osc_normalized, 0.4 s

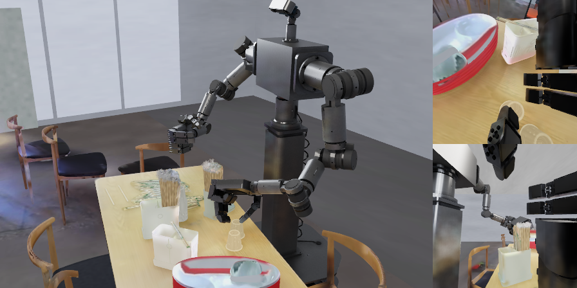R 373 -186 295, -52 82 24, -55 -54 64, 50, tips -107 -44 148, -126 -95 148, -105 -116 150, -51 -80 42, -35 -101 41. L 397 362 128, 25 37 -89, 92 -38 10, 41, tips -108 57 141, -117 98 143, -94 115 144, -47 83 40, -29 104 39. Camera 943 1677 945, -32 -88 -34, -94 34 0

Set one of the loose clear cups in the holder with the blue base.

[0.000, 0.000, 0.000, 0.000, 0.000, 0.000, 0.40, 0.000, 0.000, 0.000, 0.000, 0.000, 0.000, 0.000, 0.000, 0.000, 0.000, 0.000, 0.000, 0.000, 0.000, 0.000, -0.008, -0.009, -0.021, 0.001, -0.004, -0.005, 0.54, 0.000, 0.000, 0.000, 0.000, 0.000, 0.000, 0.000, 0.000, 0.000, 0.000, 0.000, 0.000, 0.000, 0.000, 0.000]
